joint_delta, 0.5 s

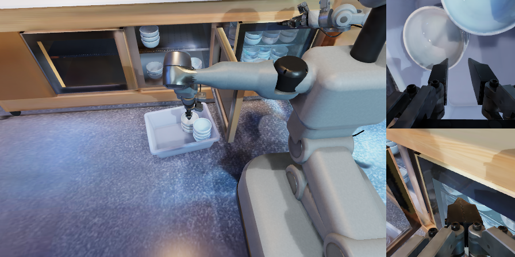R joints -132 -39 98 116 106 -12 19, 574 6 625, 68 61 -41, 67 -74 0, 0. L joints 152 8 -72 -92 -2 4 28, 366 496 186, 24 -2 -97, -96 10 -24, 23. Camera -556 560 1198, 63 -6 -77, -10 -100 0

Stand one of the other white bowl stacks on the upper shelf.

L479516544509484499477501
